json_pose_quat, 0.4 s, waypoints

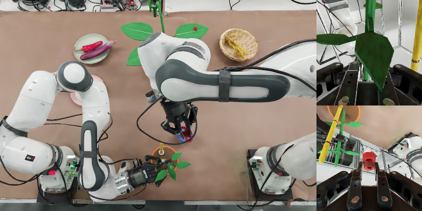R 64 -74 374, -51 -36 -79, 54 -84 3, 24. L -30 -20 236, 35 -91 22, 91 39 16, 16. Camera -84 17 1053, 35 1 -94, 0 -100 -1
{"right": {"position": [0.064, -0.074, 0.374], "rotation": [0.107, 0.908, 0.262, -0.310], "gripper": 0.024}, "left": {"position": [-0.030, -0.020, 0.236], "rotation": [0.679, 0.395, 0.482, -0.387], "gripper": 0.016}}

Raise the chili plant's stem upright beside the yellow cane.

{"right": {"position": [0.032, -0.021, 0.400], "rotation": [0.081, 0.912, 0.223, -0.335], "gripper": 0.000}, "left": {"position": [-0.011, -0.011, 0.241], "rotation": [0.673, 0.349, 0.502, -0.417]}}
